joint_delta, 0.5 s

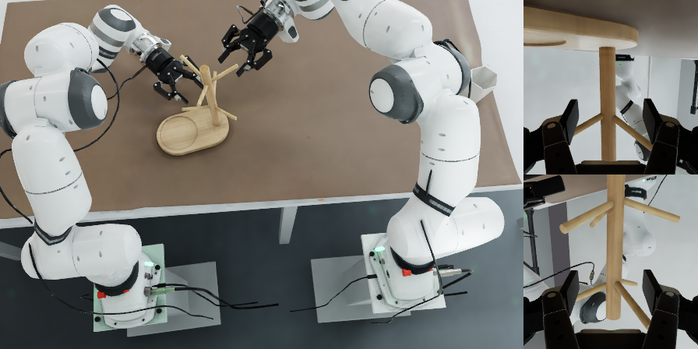R joints 7 42 19 -77 58 80 60, 475 60 199, -70 69 -19, -70 -71 0, 63. L joints -1 37 -7 -93 -46 73 -39, 469 175 83, -68 -69 -24, 71 -70 -1, 64. Camera -190 1 1138, 35 -1 -94, -6 -100 -2

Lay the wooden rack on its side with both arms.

R531453518408519571474499 L468439485380481585523499
